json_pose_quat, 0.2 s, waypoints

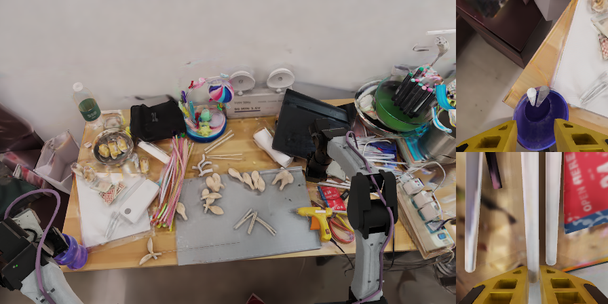R 436 -265 20, -1 6 -100, -97 25 2, 7. L 208 503 195, 46 31 -84, 57 -82 1, 29. Camera -49 50 1061, 50 -3 -87, -6 -100 0
{"right": {"position": [0.436, -0.265, 0.020], "rotation": [0.017, -0.610, 0.792, 0.027], "gripper": 0.007}, "left": {"position": [0.208, 0.503, 0.195], "rotation": [0.081, -0.914, -0.288, -0.275], "gripper": 0.029}}

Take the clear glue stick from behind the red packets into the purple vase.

{"right": {"position": [0.433, -0.262, 0.072], "rotation": [0.101, -0.617, 0.776, 0.082], "gripper": 0.000}, "left": {"position": [0.196, 0.492, 0.219], "rotation": [0.087, -0.912, -0.289, -0.278], "gripper": 0.030}}
